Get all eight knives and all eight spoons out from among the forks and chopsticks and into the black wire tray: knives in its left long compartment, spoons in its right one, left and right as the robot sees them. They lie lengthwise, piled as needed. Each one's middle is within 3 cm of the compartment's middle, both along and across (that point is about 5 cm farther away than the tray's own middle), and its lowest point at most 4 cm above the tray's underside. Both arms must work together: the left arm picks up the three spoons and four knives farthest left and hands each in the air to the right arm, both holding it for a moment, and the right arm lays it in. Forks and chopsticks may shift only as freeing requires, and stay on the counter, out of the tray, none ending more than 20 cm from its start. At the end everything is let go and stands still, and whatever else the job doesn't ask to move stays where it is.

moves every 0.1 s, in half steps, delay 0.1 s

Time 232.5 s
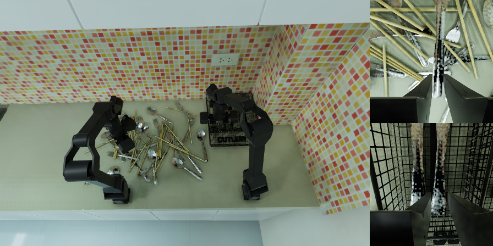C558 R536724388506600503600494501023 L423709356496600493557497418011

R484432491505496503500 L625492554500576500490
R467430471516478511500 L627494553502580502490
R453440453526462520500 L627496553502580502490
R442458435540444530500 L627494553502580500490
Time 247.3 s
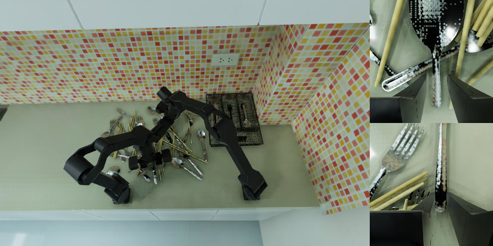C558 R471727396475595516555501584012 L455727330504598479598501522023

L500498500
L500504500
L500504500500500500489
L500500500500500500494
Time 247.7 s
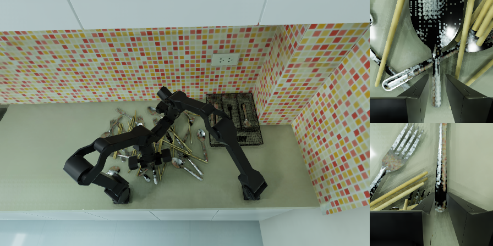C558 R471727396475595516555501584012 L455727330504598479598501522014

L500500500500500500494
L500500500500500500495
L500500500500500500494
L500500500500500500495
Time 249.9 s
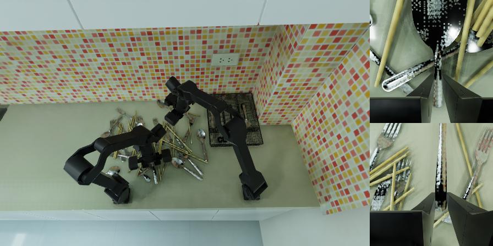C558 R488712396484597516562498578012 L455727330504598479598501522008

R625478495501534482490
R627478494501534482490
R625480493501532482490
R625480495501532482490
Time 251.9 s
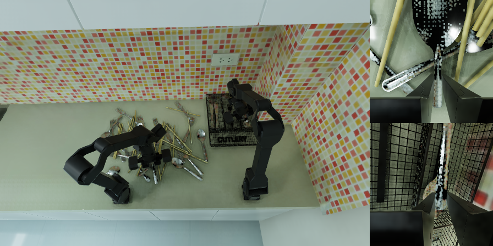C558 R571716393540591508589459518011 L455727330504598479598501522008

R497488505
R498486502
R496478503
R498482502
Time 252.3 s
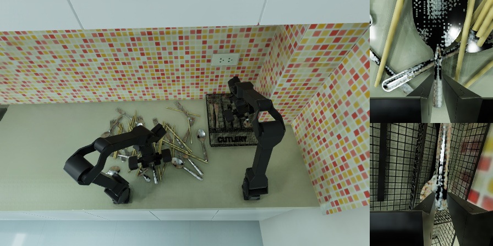C558 R571714393540591509590459517011 L455727330504598479598501522008

R498490502
R498496502
R496494503
R496496501
R498496500
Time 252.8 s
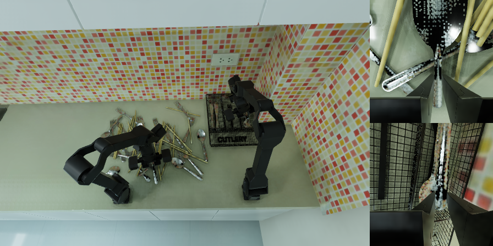C558 R571712393540591510589459517011 L455727330504598479598501522008

hold
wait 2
R500500500500504500490 L500496500
R498502502500506500490 L500492500
R498504502500512500490 L502476502498500500492
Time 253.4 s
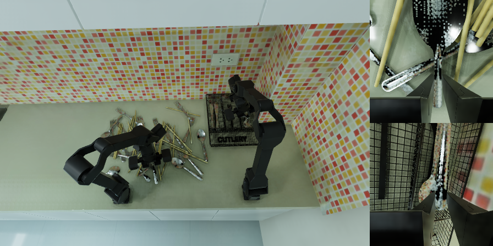C558 R571712393540591510590459517011 L455727330504598479598500522008

R498504500498518500490 L504462501496500503492
R498506498496522501490 L509448507
R498506500496522501490 L512440508
R498508500494516499490 L510452509
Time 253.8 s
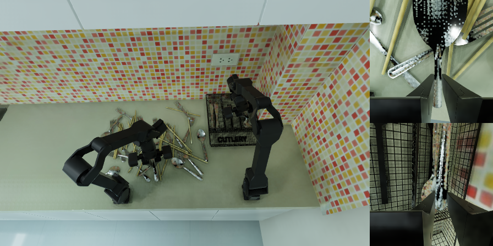C558 R571713393541591503591459506011 L457719331503597478598502522008

R500508498489512498490 L507468505
R502508498485506496490 L502484502
R502508498481504497490 L502494502
R502508500482502499490
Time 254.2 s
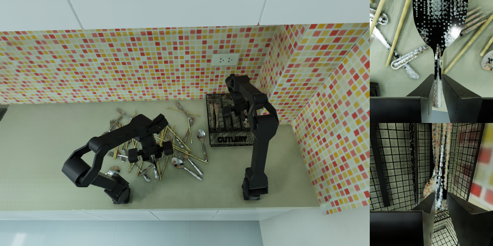C558 R571714394542590494591458503011 L458713333503597478598502522008

R502508500482500499490
R502510498482500499490
R502508498482500499490
R502506500486500500490
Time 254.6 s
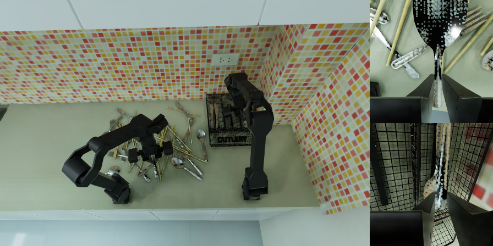C558 R571716393543589482590458508011 L458713333503597478598502522008

R502504500490500500490
hold
hold
hold
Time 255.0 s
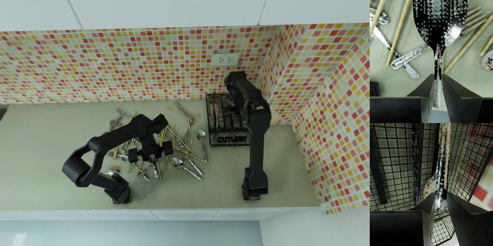C558 R571717393543587477590458510011 L458713333503597478598502522008

hold
R500500500500502500514
R498500500500500500511
R500500500500500500510
R500502498500500500495
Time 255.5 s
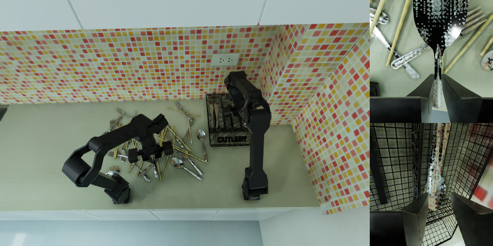C558 R571717393543587477590458510022 L458713333503597478598502522008

hold
hold
hold
hold
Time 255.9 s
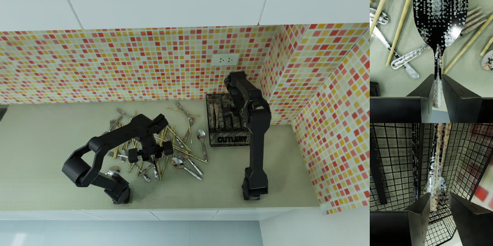C558 R571717393543587477590458510022 L458713333503597478598502522008

R494490499
R489482498
R463466488502498502500 L510496512500494500492
R441456478505496505500 L521492525502488502492
R414462462516482522500 L545486551507474505492
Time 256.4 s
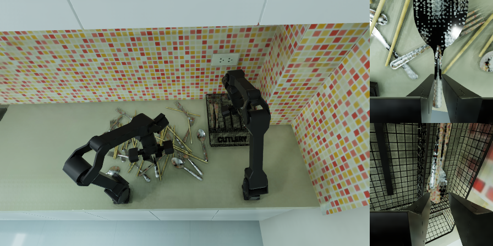C558 R567712392543588478590459511022 L459713334503597478597502524008

R400472450526470534500 L563480572509466507492
R391484444539456550500 L574476587510460509492
R390488440547448561500 L576476590509458507492
R394490437551444562514 L579478592511458506492
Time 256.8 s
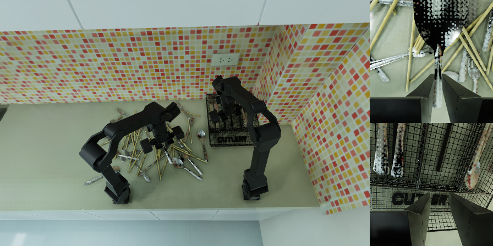C558 R547706381520598504595480526022 L472709349503599484588505546008

R390490438555444560514 L578480590511456506492
R392488437558446557506 L575482584509458505492
R392486437562446554500 L571482581509460503492
R397490445557450549500 L549486559507472503492
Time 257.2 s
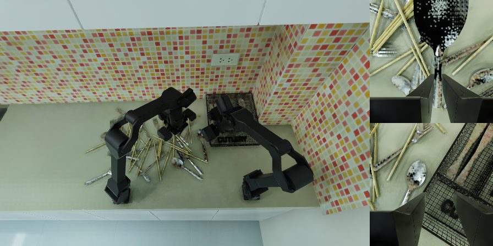C558 R528705370476590536585501553034 L485706365502600491573505568008

R402494452552456546500 L533492537505484503492
R430500471536472530500 L515498516502494502492
R453504488519484517500 L505498505
R480502499507494505500
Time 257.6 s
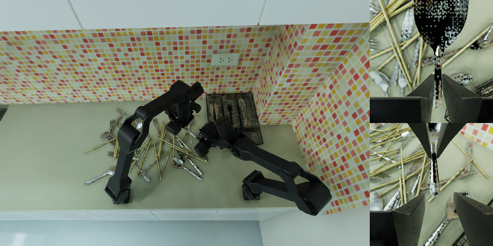C558 R509704361438560551564501577034 L493705373500600494563504577008

R494504499
hold
hold
hold
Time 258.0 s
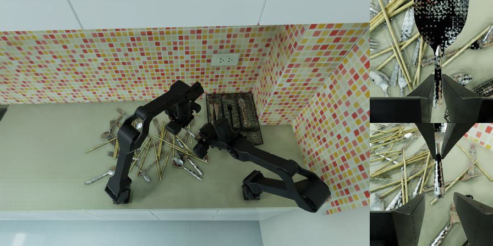C558 R507704361437558551563500578034 L493705373500600494563504577008

R495504505500500502494
R491508510500502500494
R484518515
R477522518500500500505
R480516516
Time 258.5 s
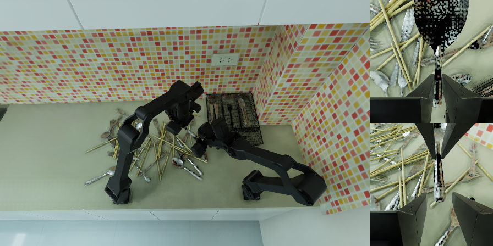C558 R505707363437559551563500578030 L493705373500600494563504577008

R486510511
R493504505500500500471
R498502500500500500471
R500500500500500500485
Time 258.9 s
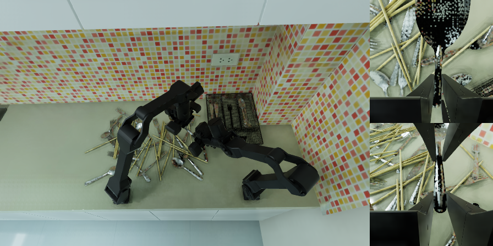C558 R502708365437558551563500578014 L493705373500600494563504578008

R500502500498500500488
R500500500500500500488
R500500500500500500488
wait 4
L500500500500500500518
L498500500500500500518
L500500500500500500516
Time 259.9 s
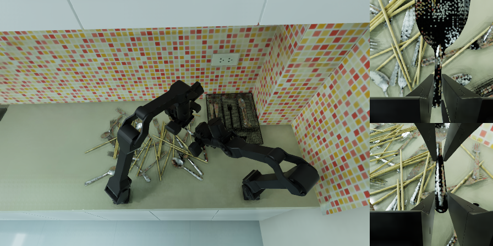C558 R502708365437558551563500578012 L493705373500600494563504578018

hold
hold
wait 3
L497490505
L491478508
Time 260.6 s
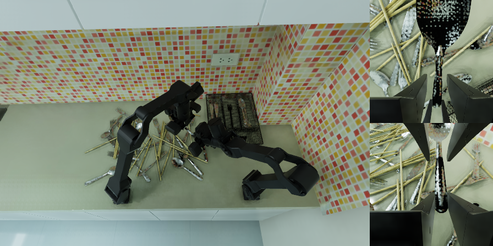C558 R502708365437558551563500578012 L493705373501600494563504578024

R517500505498506498490 L469472495
R535500512496512499490 L450474480500504500500
R571500522491528497490 L425496454502508502500
R599498532487540496490 L409520432503510504500
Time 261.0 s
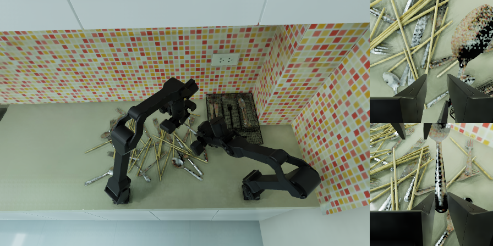C558 R507708367441560554568501574012 L485700371500600494564504577024

R618498537485546494490 L399536418505510503511
R621496540485546494490 L398538414504510501511
R623498542485548494490 L396538414503510504506
R622498540485548494490 L396538416503510504500
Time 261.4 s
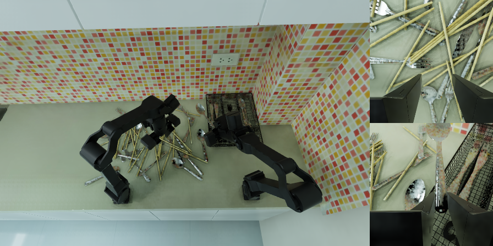C558 R530708374462568563587504548012 L465706355499600497569503572037

R624500540485548494490 L401536418503510504500
R624502540487550494490 L406536423504510501500
R622502540487550494490 L434526444502506502500
R622502538487550496490 L455518465502504502500
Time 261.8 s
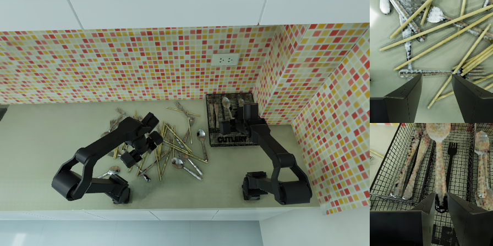C558 R552708381484575565598504520012 L448711340497600499573503568036

R602512537489540496490 L481506485
R581524535491530497490 L493502493
R544540531496514499490
R521550527498506500490
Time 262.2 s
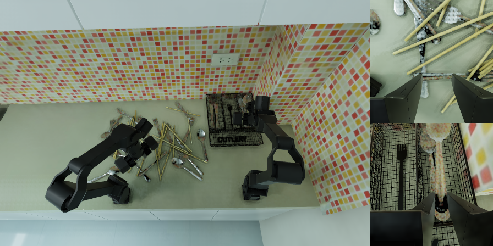C558 R574712389506580560599501490012 L442713335497600500575502566036

R503550518
R502544512
R501530506
R499520504
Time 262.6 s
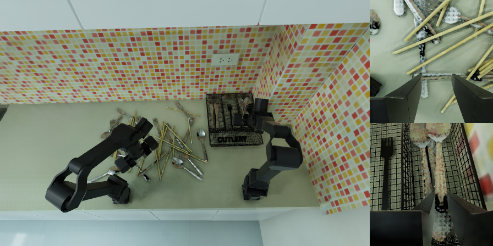C558 R576721392506580559599501488012 L442713335497600500575502566036

R498510500500500500514
R500504498500500500511
R499504496498500500510
R498504498498500500495
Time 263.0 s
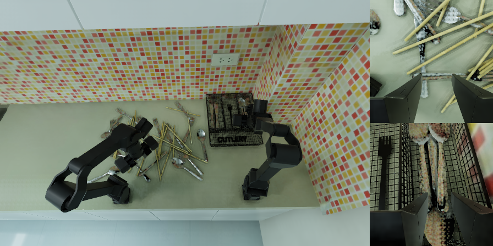C558 R575723393506580560599501488023 L442713335497600500575502566036

hold
hold
hold
hold
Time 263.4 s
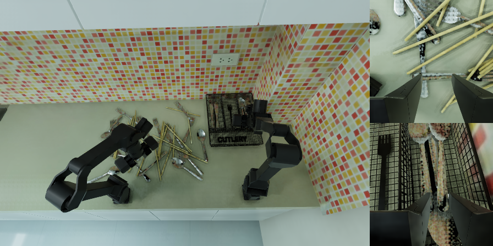C558 R575723393506580559599501488022 L442713335497600500575502566036

R499488496
R499478492
R491458471500498500500
R482442452
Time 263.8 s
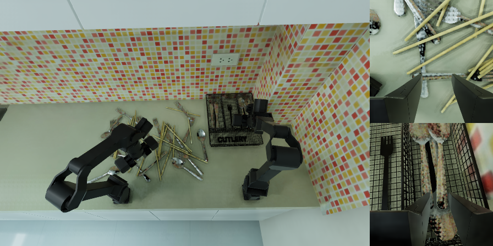C558 R575720391506581559599501488022 L442713335497600500575502566036

R461450426498488498500
R442464411495478497500
R427482403491464495500
R418490402489456494500
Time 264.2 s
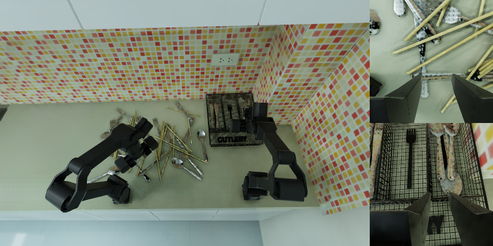C558 R568711379503581558600500495022 L442713335497600500575502566036

R416494403487452494500
R414496403487454494500
R414498403487454494513
R416500403487454494513
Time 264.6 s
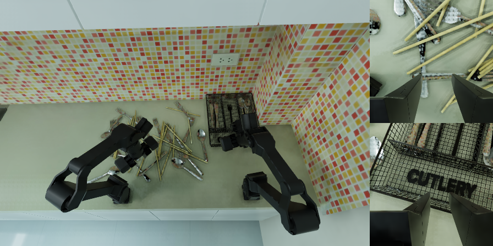C558 R549709357487586549595497532026 L442713335497600500575502566036

R416506403486454492506
R416510403486454492500
R417512405486456492500
R417514405486454490500
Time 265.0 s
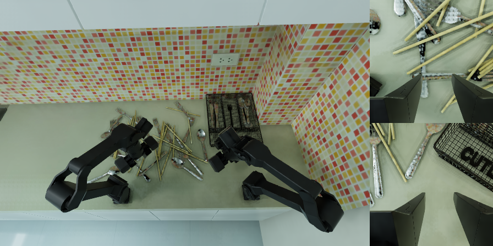C558 R533710338478591534579496561034 L442713335497600500575502566036

R421514408486456490500
R424512412486460492500
R444508436491472495500
R462506458493484497500
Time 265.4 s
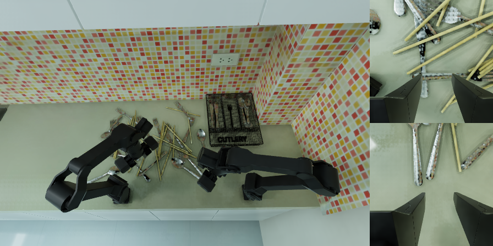C558 R518712320476595520559498581034 L442713335497600500575502566036

R485502482498494498500
R495500495
hold
hold
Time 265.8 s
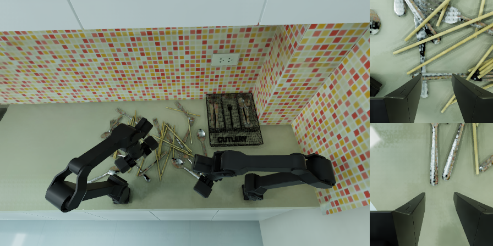C558 R515713316476596517555499584034 L442713335497600500575502566036

R489506506500500500494
R480512512500500500494
R461524521500502502491
R446532526
R453540522501502504500
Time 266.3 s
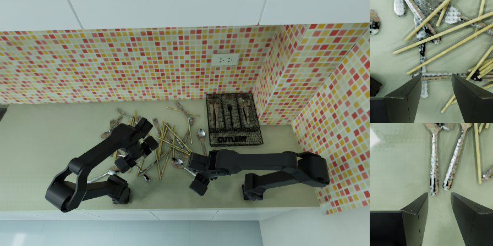C558 R509716320476596517556499583023 L442713335497600500575502566036

R470542515
R489540506 L492506501493500495494
R496534501 L483514505488498488494
R500524500 L469528499481498481489
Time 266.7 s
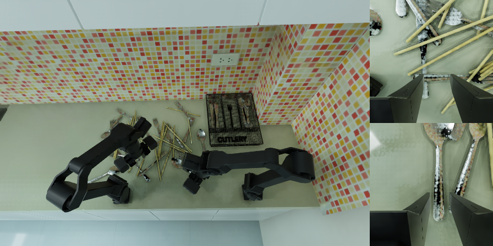C558 R504724322475595518556499583023 L441714336499600497574503567030

R500516500 L461538497478498475493
R509506494 L471540497482498481495
R520502486 L484538499490500490505
R524500484 L494532501
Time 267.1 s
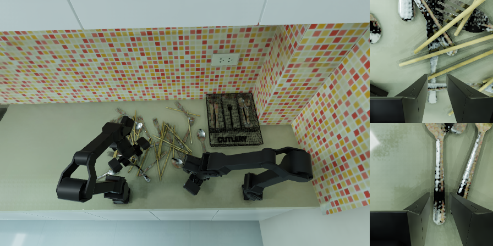C558 R505727321475595518556499583023 L435721335513598485573500568022

R524500484 L498528500
R511506492 L502522500
R498510500 L500520500
R495506505 L500514500
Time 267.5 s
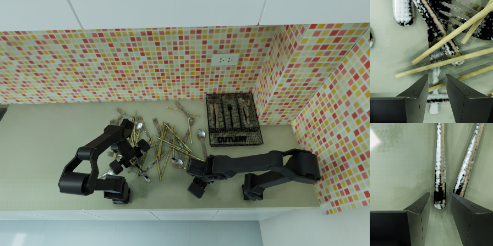C558 R509727319475595517556499583023 L435726335514598484573501568021

L500510500
R500502502500500500494 L500504500500500500494
R500502502500500500494 L500500500500500500494
R500502500500500500488 L500500498500500500489
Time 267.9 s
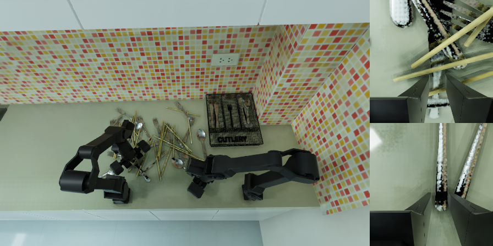C558 R508727319475595517555500583018 L435728335514598484573501568015

R500498502502502500491 L500500500500500500492
R502498500500502500492 L500502500500500500493
R500498502500502500493 L500500500500500500494
R500500500500500500495 L500500500500500500495
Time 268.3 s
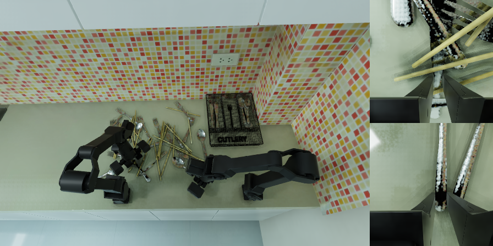C558 R508727319475595518556499583012 L435728335514598484573501568009

R498500500500500500495 L500500500500500500495
hold
hold
hold
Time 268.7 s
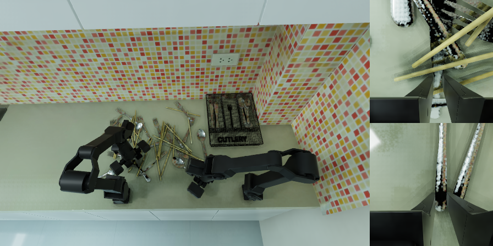C558 R508727319475595517556499583012 L435728335514598484573501568009

hold
R500494500 L500498500
R500490500 L498494498498502500491
R498470498 L493490495498510500491
R497452496500500498490 L486490490498518500491
R504436501500504498490 L477494484498528500491
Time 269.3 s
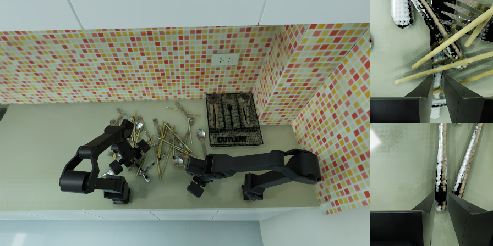C558 R508723319476595517556499583012 L434727334514598483576501565009

R512432510502508498490 L473496482498532500491
R539446540502522498490 L474496478498534498491
R562464564502532498490 L474494478498532498491
R581480583502540498490 L483486483489524496491
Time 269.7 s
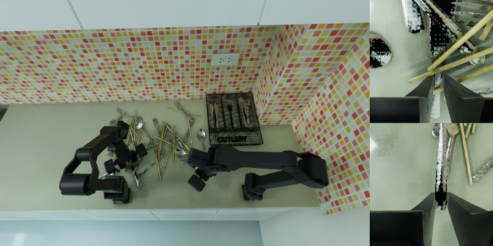C558 R513712324479596520565498576012 L429726331511597479588500548009

R589486590504542497490 L491480485480518491491
R593488594504544497490 L500472488474510488491
R593488594503546495490 L505468491469506487491
R592490596501546496490 L515468491472502489491
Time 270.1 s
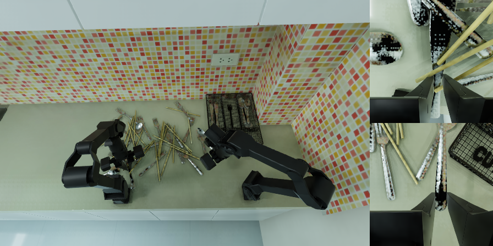C558 R530709342488596527584495554012 L427722328514593465593501537009

R592494596502544498490 L524472488474500490491
R592500596502544498490 L552480483483494493491
R591504594501544496490 L572486480491490495491
R591506594501546496490 L592492482498486498491
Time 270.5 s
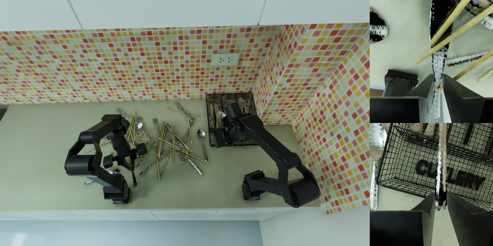C558 R546708359497596529596494529012 L433717326519586452593501537009

R593506594499546496490 L603494486500486502491
R589508592499544496490 L587486487505488503491
R586510589502542498490 L564476485509492505491
R564524568502530498490 L537474492511494504491
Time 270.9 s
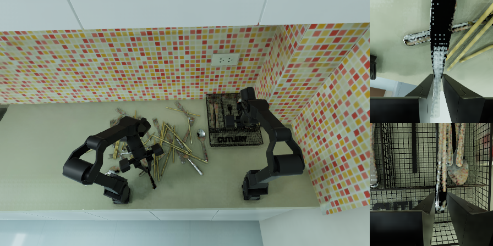C558 R566710379511596528599491494012 L452715323522586455589502546009

R545536551500518498490 L523476502511496504491
R521544527500506498490 L509486505505498503491
R511542514 L502494502
R501532504
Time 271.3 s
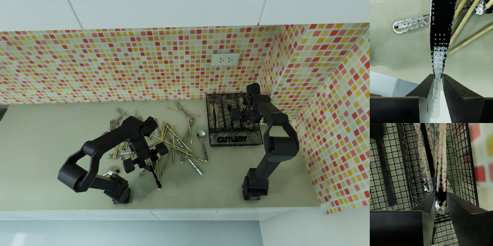C558 R574717388515595527598490482012 L457711323520589460588502548009

R502522502
R502510500500500500514
R500504498498500500511
R500500498498500500510
